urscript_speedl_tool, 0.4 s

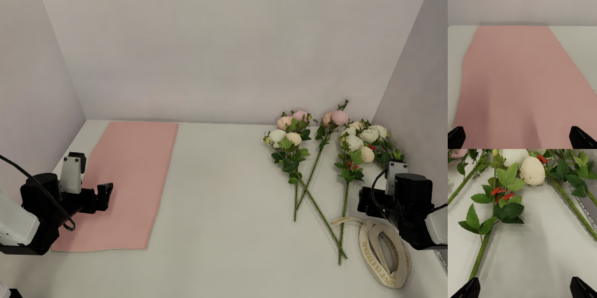R 431 627 518, 13 54 83, 98 4 -18, 81. L -347 613 535, 17 37 91, 99 -5 -16, 93. Camera 691, 1 66 75, 100 -1 0

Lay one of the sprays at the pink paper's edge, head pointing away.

speedl(in_tool([0.005, -0.117, -0.042, 0.40, -0.33, -0.12]), a=5) # right
rq_move(93) # right
speedl(in_tool([0.000, 0.000, 0.000, 0.00, 0.00, 0.00]), a=5) # left
rq_move(0) # left
